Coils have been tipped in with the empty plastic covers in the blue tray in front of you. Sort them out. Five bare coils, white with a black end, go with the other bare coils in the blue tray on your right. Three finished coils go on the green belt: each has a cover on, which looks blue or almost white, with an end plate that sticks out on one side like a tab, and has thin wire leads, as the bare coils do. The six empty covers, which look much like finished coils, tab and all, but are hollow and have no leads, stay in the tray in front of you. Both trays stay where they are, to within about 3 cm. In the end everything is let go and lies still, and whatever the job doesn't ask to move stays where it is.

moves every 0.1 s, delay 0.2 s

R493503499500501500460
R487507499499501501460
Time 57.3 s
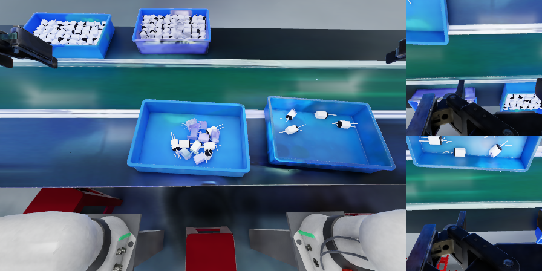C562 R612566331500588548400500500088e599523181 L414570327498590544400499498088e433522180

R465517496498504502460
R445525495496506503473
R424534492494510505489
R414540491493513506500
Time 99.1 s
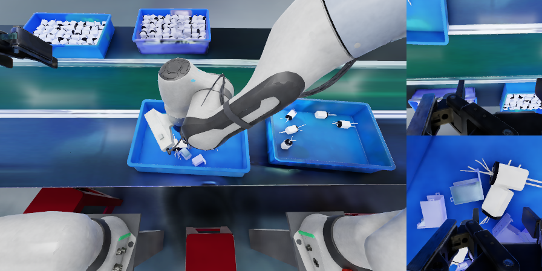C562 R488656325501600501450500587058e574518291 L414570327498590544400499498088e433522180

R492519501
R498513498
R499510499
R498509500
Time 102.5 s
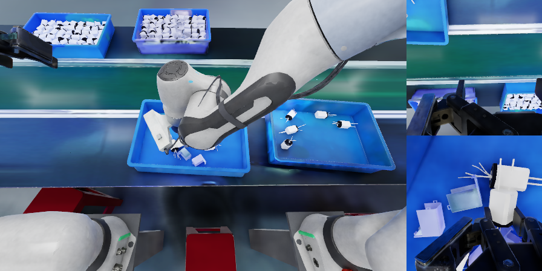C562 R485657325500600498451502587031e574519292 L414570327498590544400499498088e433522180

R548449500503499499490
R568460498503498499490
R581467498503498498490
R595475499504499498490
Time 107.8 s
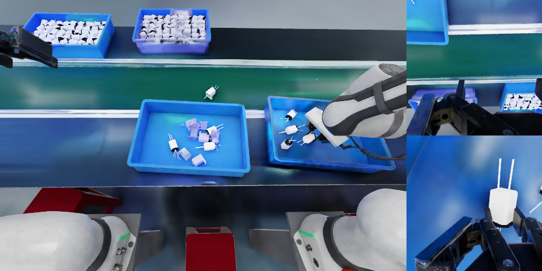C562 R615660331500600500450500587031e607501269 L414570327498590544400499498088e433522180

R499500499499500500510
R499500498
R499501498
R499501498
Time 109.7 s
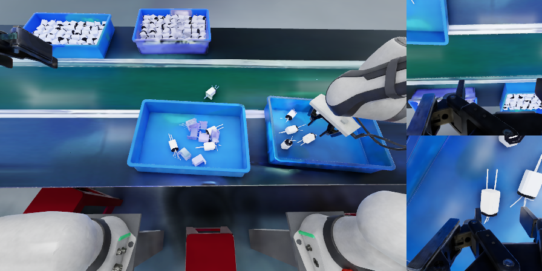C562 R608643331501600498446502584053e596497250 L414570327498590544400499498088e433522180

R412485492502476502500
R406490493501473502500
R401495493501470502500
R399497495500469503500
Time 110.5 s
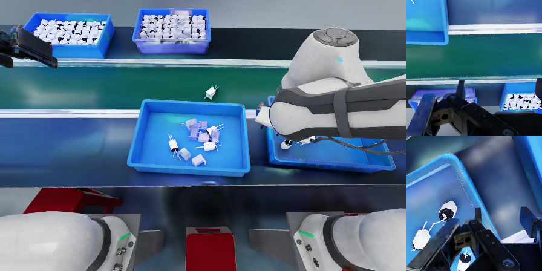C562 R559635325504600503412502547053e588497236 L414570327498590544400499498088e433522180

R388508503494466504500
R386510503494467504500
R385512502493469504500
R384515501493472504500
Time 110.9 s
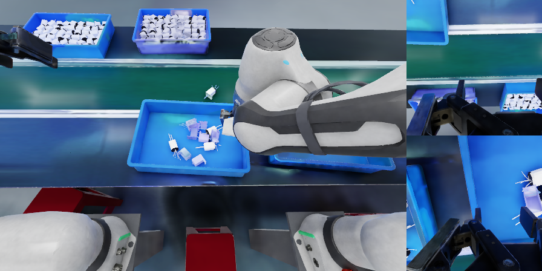C562 R531633322504600505401504513053e586498245 L414570327498590544400499498088e433522180

R388521500493476504500
R393526500493479504500
R407534501493483503500
R420541503493487502500
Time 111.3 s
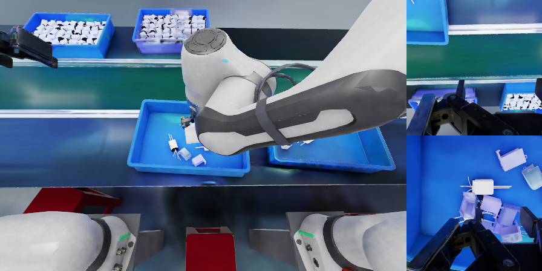C562 R502634320503600506402504483053e581501263 L414570327498590544400499498088e433522180

R440548506494491502500
R454553507495493501500
R469550507496497501500
R479544507497499501500
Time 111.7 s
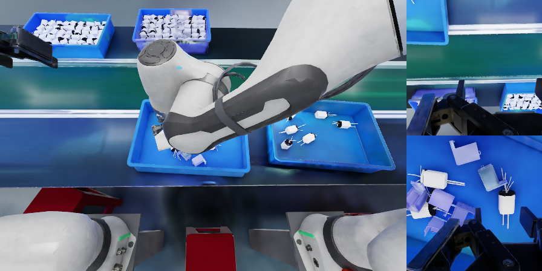C562 R482641319501600503405502467053e573510279 L414570327498590544400499498088e433522180

R483537506
R486532506
R487525506
R487521505
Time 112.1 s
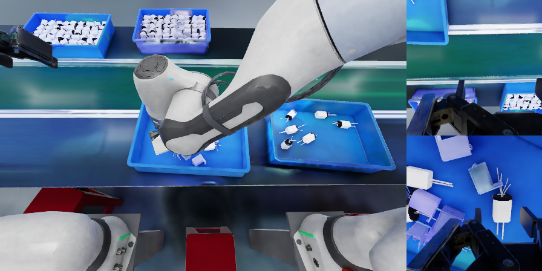C562 R478650319502600501406502465053e569516286 L414570327498590544400499498088e433522180

R487518505
R487516505
R487516504
R488517504
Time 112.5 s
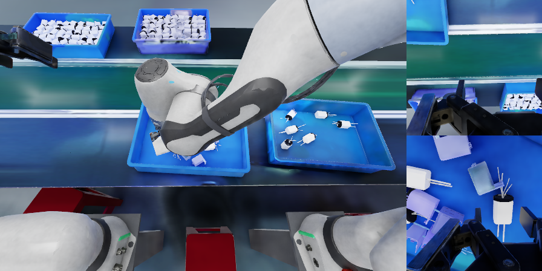C562 R478651320502600501407502465053e568517287 L414570327498590544400499498088e433522180

R490517503
R493515501
R496511500
R498504499
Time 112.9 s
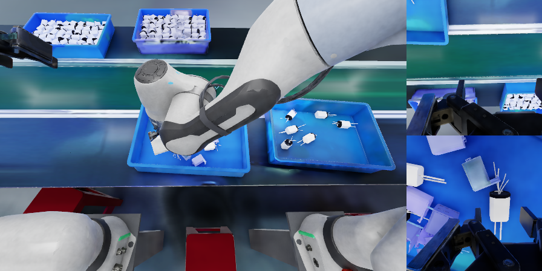C562 R476654321500600501406501465053e566519288 L414570327498590544400499498088e433522180

hold
R501495499
R502495499
R503495499
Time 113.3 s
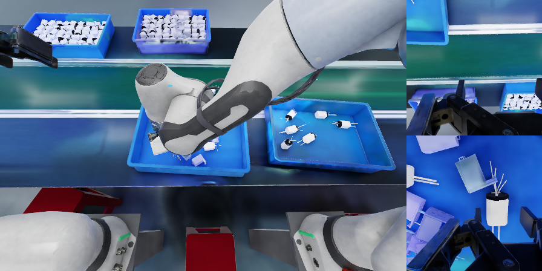C562 R475657321500600499406499466053e565522291 L414570327498590544400499498088e433522180

R504496499
R504496499
R504496499
R504496499
R504497498
R504498498
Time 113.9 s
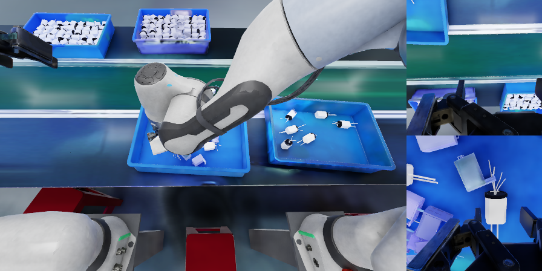C562 R474656321499600500406499466053e565522290 L414570327498590544400499498088e433522180

R505500497
R504500497
R503501498
R502500499
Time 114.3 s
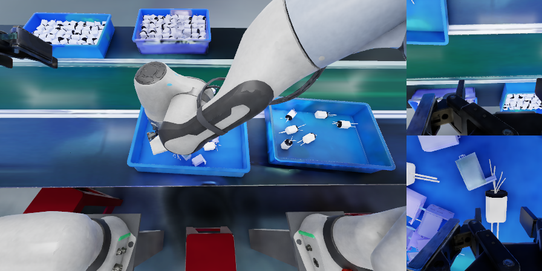C562 R475656321500600500406500465053e565521290 L414570327498590544400499498088e433522180

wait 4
R497502502
R495505503
R491511505
R487517507
R487521507
R487524506
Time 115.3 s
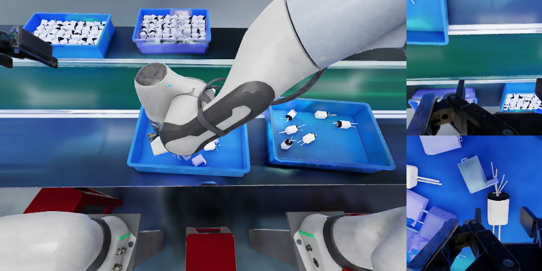C562 R475656321500600500406500466053e565521290 L414570327498590544400499498088e433522180

R486524506
R486522506
R492517504
R498512501
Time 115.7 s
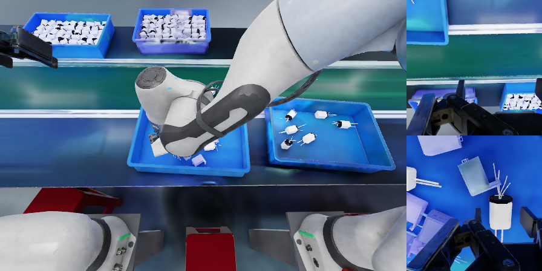C562 R476659321502600500406501466053e564522290 L414570327498590544400499498088e433522180

R497510501
R497509501
R496508501
R496508502
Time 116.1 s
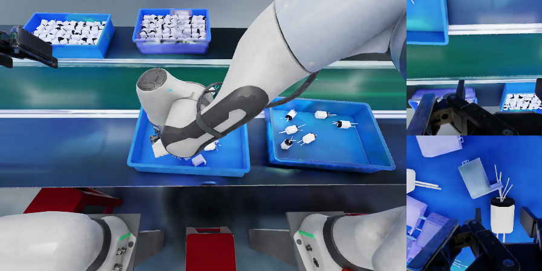C562 R476660320502600499406502466053e564523291 L414570327498590544400499498088e433522180

R496507503
R496507503
R496507502
R496506501
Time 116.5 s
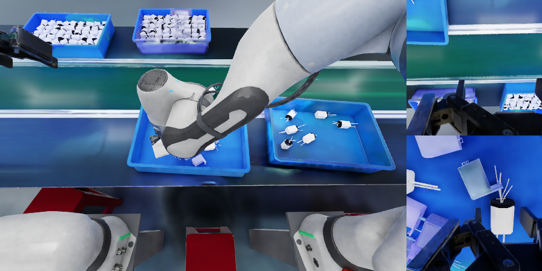C562 R476660320501600500406501466053e564523291 L414570327498590544400499498088e433522180

R496506500
R497504500
R497503500
R497501501
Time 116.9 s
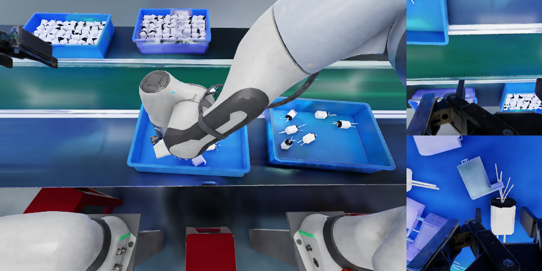C562 R476662320500600500406500466053e564523291 L414570327498590544400499498088e433522180

R497499502
R497498502
R498499502
R499499502
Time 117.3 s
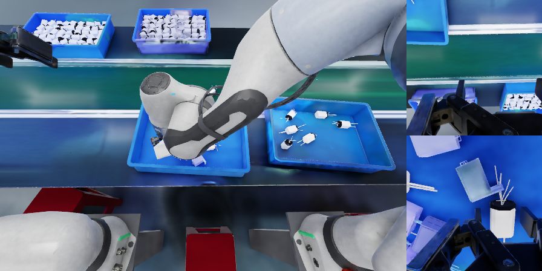C562 R476662320500600500406500465053e563524292 L414570327498590544400499498088e433522180

hold
hold
hold
R500500499500500499460
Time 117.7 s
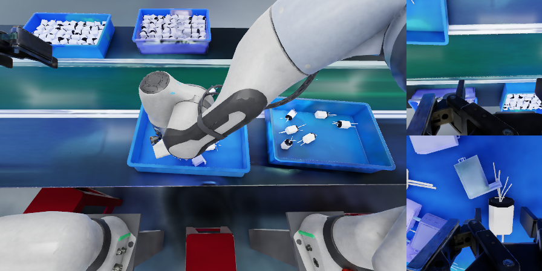C562 R475662321500600500406500466053e563524292 L414570327498590544400499498088e433522180

R500500499500500499460
R501500499500500499460
R501500500500500499465
R501500500500500500473
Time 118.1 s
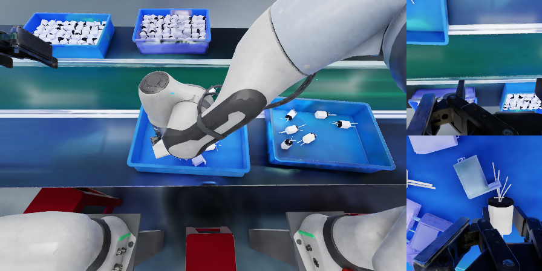C562 R475662321500600500406500466031e563524292 L414570327498590544400499498088e433522180

R501500500500500500473
R501493500500500500473
R501486500
R501473500
R501460500
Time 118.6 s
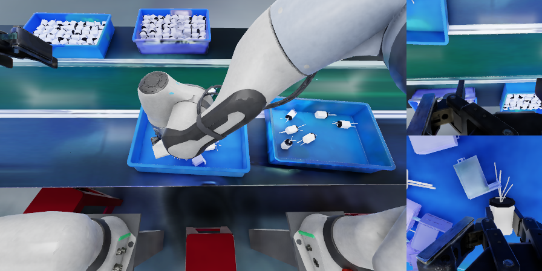C562 R475662321500600500406500466027e563524291 L414570327498590544400499498088e433522180

R507448498
R515439498
R530440499
R544445499
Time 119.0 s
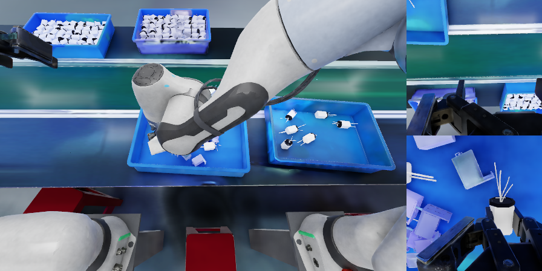C562 R473655322500600501406501467027e565521289 L414570327498590544400499498088e433522180

R562455498
R575463497
R589471498
R598477500
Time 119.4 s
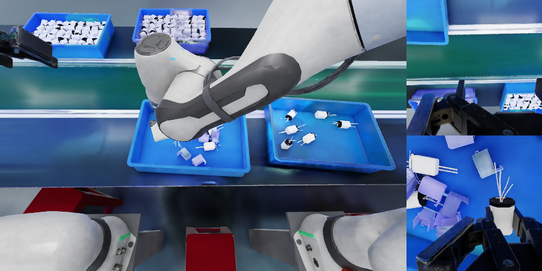C562 R481640325500600500406499467027e573512282 L414570327498590544400499498088e433522180

R606483502
R610488503503499500490
R613492503504499500490
R615494505505500500490
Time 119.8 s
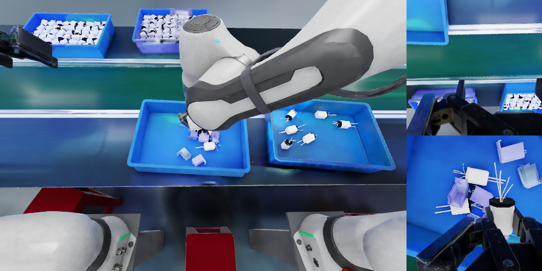C562 R505635327500600496406499466027e582503269 L414570327498590544400499498088e433522180

R614495506505500500490
R613494507505500500490
R610494506505500500490
R608494506505500501490
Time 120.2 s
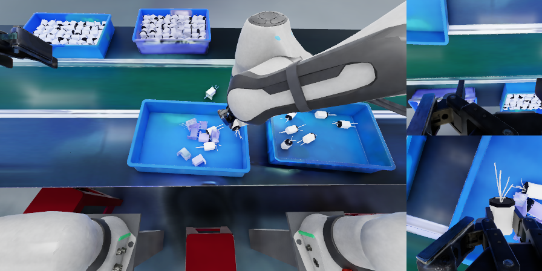C562 R535634330501600496406499466027e587498255 L414570327498590544400499498088e433522180

R606495505505500501490
R606496505504500501490
R605497504504500501490
R604497505504499501490
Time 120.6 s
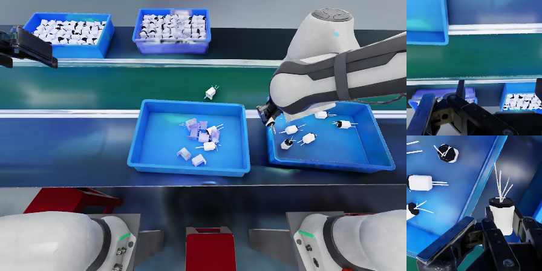C562 R566634334501600497406500466027e591497247 L414570327498590544400499498088e433522180

R600501504504499500490
R596505504504499499490
R585512502503498499490
R577520502502498499490
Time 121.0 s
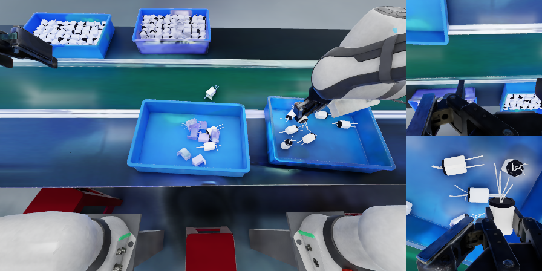C562 R596634337500600498406499467027e595496246 L414570327498590544400499498088e433522180

R564531503
R555538505
R543545506
R535550507
